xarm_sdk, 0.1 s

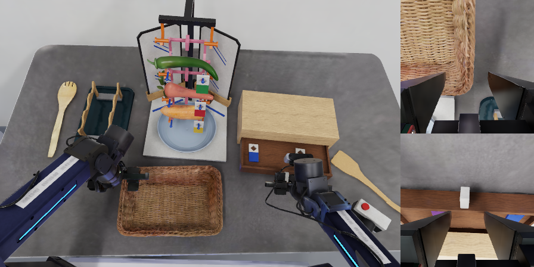R 280 -279 79, 54 -5 -84, 5 100 -3, 41. L 243 195 108, 10 -1 -100, -2 100 -2, 49. Camera -3 5 860, 48 -3 -88, 2 -100 4
right.set_servo_cartesian([279.6, -279.2, 79.2, -177.7, 32.7, 178.7])
right.set_gripper_position(404)
left.set_servo_cartesian([242.6, 195.3, 107.5, -179.1, 5.6, -178.9])
left.set_gripper_position(479)

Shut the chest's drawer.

right.set_servo_cartesian([288.3, -284.5, 50.1, -180.0, 29.3, 176.0])
right.set_gripper_position(412)
left.set_servo_cartesian([240.0, 197.4, 105.2, -179.9, 4.9, -179.0])
left.set_gripper_position(484)
